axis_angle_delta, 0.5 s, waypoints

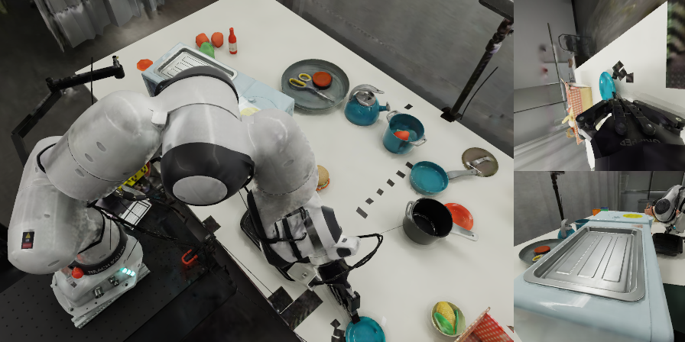R 354 -511 25, -22 -83 -51, 13 50 -86, 3. Camera 78 -449 971, 35 38 -86, 74 -68 0

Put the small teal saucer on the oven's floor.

position: -0.7 -0.3 1.9; rotation: -0.88 0.43 -0.17 2.3; gripper: 0.0
